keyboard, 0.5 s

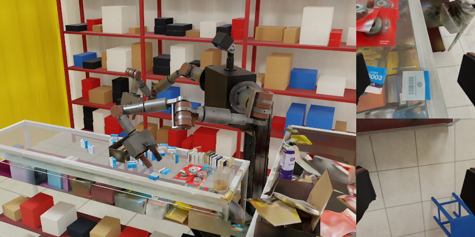R -331 787 2207, -23 97 -10, -84 -14 52, 72. L -109 716 1401, 61 70 -38, -53 0 -85, 72. Camera 801, 0 34 94, 100 0 0

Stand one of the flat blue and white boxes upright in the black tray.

L> a4 f10 w2 j1 x6
